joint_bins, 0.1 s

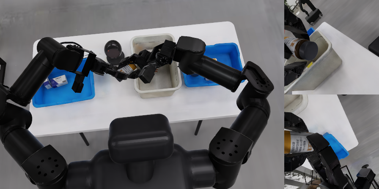R joints -66 -43 75 -100 3 -10 48, 459 32 281, 10 71 -70, 52 56 65, 50. L joints -68 43 -58 -93 -89 -73 12, 446 42 282, 0 -70 -72, 70 51 -50, 69. Camera -43 -14 1296, 35 -2 -94, -10 -100 -2

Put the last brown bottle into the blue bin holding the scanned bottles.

128 128 128 128 128 128 128 17 127 129 129 128 128 126 130 168
